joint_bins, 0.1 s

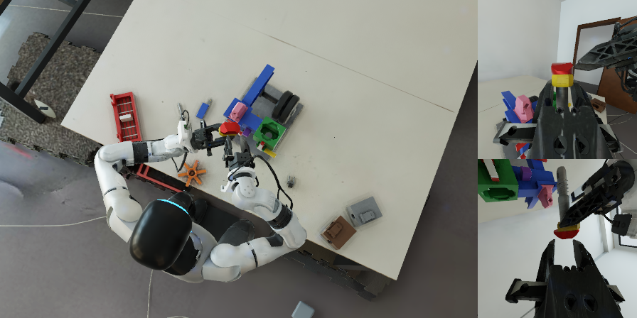R joints -66 -55 18 -31 -42 -34 69, 308 -33 305, 78 52 -35, -42 85 32, 33. L joints -60 56 -74 -9 -80 -36 -6, 330 -7 269, 51 -78 35, -85 -51 11, 29. Camera 27 -169 1398, 21 9 -97, 41 -91 0

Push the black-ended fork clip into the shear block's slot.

142 132 119 127 133 145 128 89 128 128 128 128 128 128 128 0
